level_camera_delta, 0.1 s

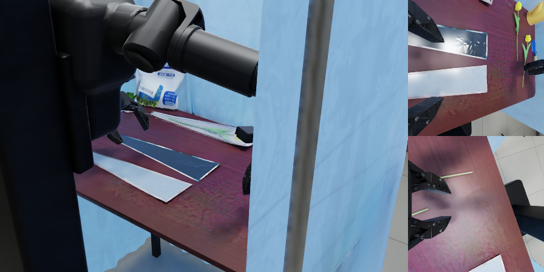R 127 764 1099, -30 94 -13, -51 -5 86, 52. L -202 740 1354, 51 77 -38, -61 0 -80, 108. Camera 831, 0 47 88, 100 0 0

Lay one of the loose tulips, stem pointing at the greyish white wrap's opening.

R521501471500489496493 L500500500
